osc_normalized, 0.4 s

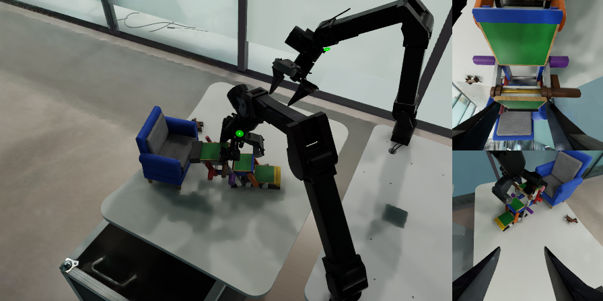R 373 -169 189, 25 73 -64, 95 -32 0, 74. L 456 64 124, 41 18 -89, -41 91 0, 72. Camera 58 757 1024, 32 -58 -75, -88 -48 0

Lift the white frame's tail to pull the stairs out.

[0.000, 0.000, 0.000, 0.000, 0.000, 0.000, -0.57, 0.000, 0.005, 0.004, -0.009, 0.007, -0.002, -0.89]
